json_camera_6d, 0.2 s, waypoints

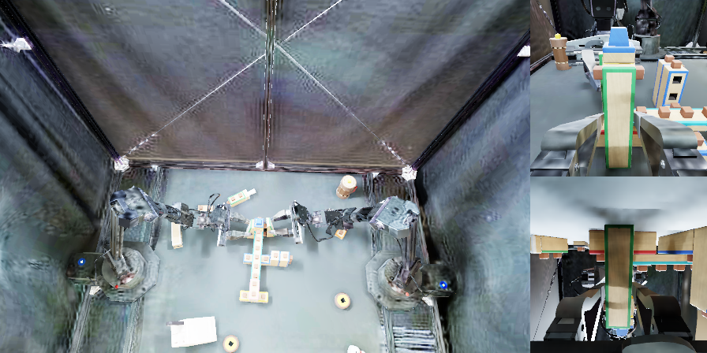R 28 178 1216, -98 17 14, 9 89 -44, 31. L -57 187 1219, 98 16 14, -8 89 -45, 31. Camera 1246, 2 -44 -90
{"right": {"position": [0.028, 0.178, 1.216], "rotation": [0.200, 0.414, 0.888, 0.090, 0.895, -0.438], "gripper": 0.031}, "left": {"position": [-0.057, 0.187, 1.219], "rotation": [0.200, -0.430, -0.880, -0.081, 0.888, -0.453], "gripper": 0.031}}

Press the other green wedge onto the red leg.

{"right": {"position": [0.024, 0.189, 1.211], "rotation": [0.205, 0.412, 0.888, 0.125, 0.889, -0.441], "gripper": 0.000}, "left": {"position": [-0.057, 0.187, 1.219], "rotation": [0.200, -0.430, -0.880, -0.081, 0.888, -0.453], "gripper": 0.000}}
